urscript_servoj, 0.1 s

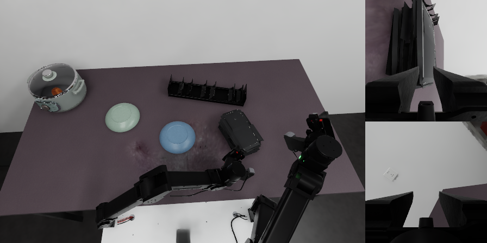R joints -39 39 61 -23 1 -128, 229 -475 422, 80 -60 -5, -42 -50 -76, 44. L joints -78 140 103 14 -47 91, 270 -258 109, 84 -44 -30, 12 -39 91, 24. Camera -97 -3 986, 51 -1 -86, -3 -100 -1
servoj([-0.6759, 0.6853, 1.0716, -0.3970, 0.0252, -2.2421]) # right
rq_move(150) # right
servoj([-1.3552, 2.4418, 1.7916, 0.2490, -0.8274, 1.5846]) # left
rq_move(197) # left

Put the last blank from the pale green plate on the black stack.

rq_move(149) # right
servoj([-1.3721, 2.3355, 1.7692, 0.0748, -0.8344, 1.5612]) # left
rq_move(186) # left
